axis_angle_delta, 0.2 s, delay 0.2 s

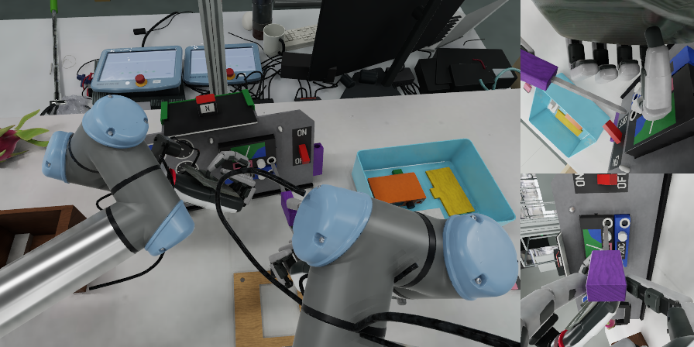R 495 -129 190, 88 34 -33, -34 -3 -94, 36, tips -6 79 237, -4 136 227, -24 81 150, -42 83 144, -64 89 139. L 660 -41 148, 74 -66 -14, -40 -27 -88, 0, tips 8 114 218, 3 129 218, 19 91 151, 38 92 152, 53 88 141. Camera 216 -44 794, 53 -4 -85, -6 -100 1

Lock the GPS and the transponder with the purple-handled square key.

right position: 0.0 0.0 0.0; gripper: 0.0; thumb: 0.0 -0.1 0.0; index: 0.0 0.0 0.0
left position: 1.0 0.0 0.0; rotation: -0.65 -0.69 0.32 0.2; middle: 0.0 0.0 0.0
